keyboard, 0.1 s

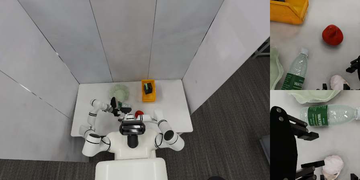R -134 1331 373, -26 93 25, 97 26 5, 56. L -172 1268 429, 41 91 8, 20 0 -98, 37. Camera 1400, -1 88 47, 100 1 0

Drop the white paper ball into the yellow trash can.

R> a1 f6 w6 e1 L> a6 w5 x1
